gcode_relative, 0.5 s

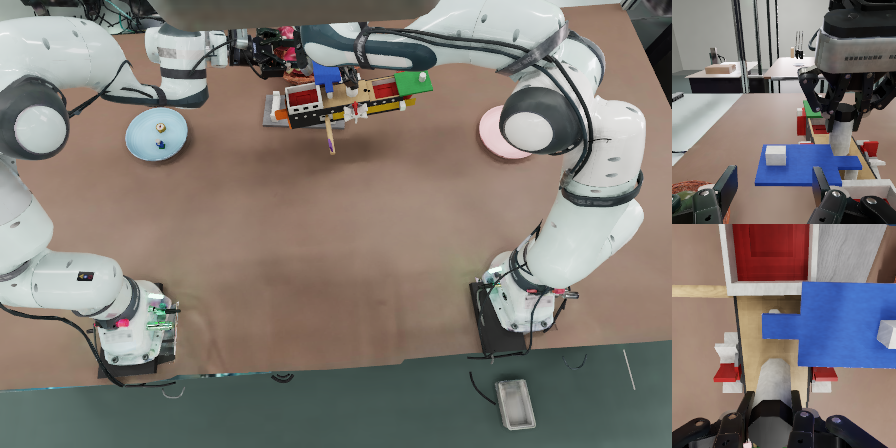R 490 -109 291, 2 -31 -95, 100 9 -1, 31. L 570 33 304, 9 -96 -26, -100 -9 0, 62. Camera -203 -15 1121, 34 -2 -94, -8 -100 -1

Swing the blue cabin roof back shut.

T1 G91 G1 X-0.3 Y0.0 Z1.3 A0.0 B0.0 C0.0 S0.0
T2 G91 G1 X2.2 Y-13.1 Z0.2 A0.0 B0.0 C0.1 S61.7
